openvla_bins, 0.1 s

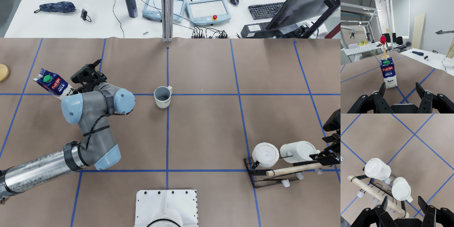R 533 127 578, 0 35 94, 73 -64 24, 87. L -381 -132 683, -76 -31 57, 56 -74 36, 88. Camera 795, 1 -35 -94

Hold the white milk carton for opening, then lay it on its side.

128 128 128 128 128 128 255 118 129 130 132 122 124 255
